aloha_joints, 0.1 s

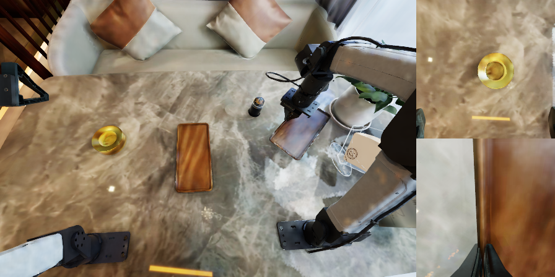R joints 0 114 87 -65 0 46, 366 -314 54, -4 0 -100, -73 -69 3, 6. L joints 13 78 98 -84 6 10, 279 352 291, 44 -2 -90, 0 -100 2, 98. Camera 53 5 544, 44 -5 -90, -5 -100 3
[0.219, 1.369, 1.702, -1.465, 0.111, 0.181, 1.00, -0.009, 1.998, 1.524, -1.132, 0.000, 0.803, 0.06]

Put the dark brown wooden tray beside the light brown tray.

[0.219, 1.369, 1.702, -1.465, 0.111, 0.181, 1.00, -0.010, 1.972, 1.545, -1.152, -0.007, 0.793, 0.00]
